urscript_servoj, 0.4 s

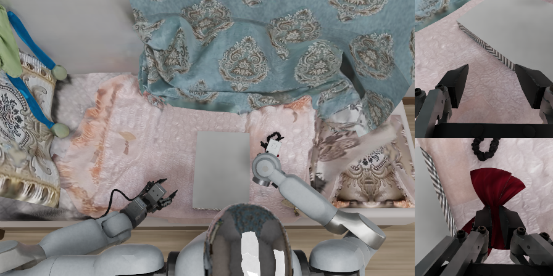R joints -41 58 -19 105 99 -17 85, 453 -178 82, 40 -18 -90, -41 -91 1, 13. L joints 40 -4 53 -122 -40 -9 -14, 331 209 142, 63 -51 -58, -70 -70 -15, 59. Camera -25 53 1427, 39 1 -92, 0 -100 -1
servoj([-0.7138, 1.0106, -0.3329, 1.8329, 1.7205, -0.3034, 1.4804]) # right
rq_move(221) # right
servoj([0.6930, -0.0678, 0.9235, -2.1236, -0.6956, -0.1648, -0.2484]) # left
rq_move(102) # left

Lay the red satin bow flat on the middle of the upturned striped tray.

servoj([-0.6595, 1.0977, -0.4668, 1.8317, 1.6760, -0.4455, 1.4278]) # right
rq_move(255) # right
rq_move(99) # left
